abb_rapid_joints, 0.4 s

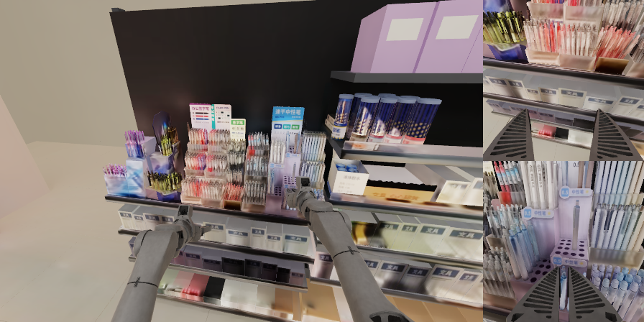R joints -56 1 -1 -88 0 -34 -1, 654 -213 150, 93 0 -38, 0 -100 0, 14. L joints 67 0 0 -103 1 55 0, 533 221 44, 77 -1 -64, -1 -100 0, 119. Base. Camera -108 23 678, 90 -1 -44, -1 -100 -1
T_ROB_R: MoveAbsJ [-56.1,0.8,-1.5,-88.0,0.0,-34.0,-1.5], vmax, fine, tool0;
T_ROB_R: g_MoveTo 13.7;
T_ROB_L: MoveAbsJ [66.8,-0.4,0.5,-102.7,0.6,55.5,-0.4], vmax, fine, tool0;
T_ROB_L: g_MoveTo 118.9;
Set_base [0.0,0.0,0.0];

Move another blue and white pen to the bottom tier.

T_ROB_R: MoveAbsJ [-58.4,0.8,-1.4,-91.9,0.0,-35.3,-1.5], vmax, fine, tool0;
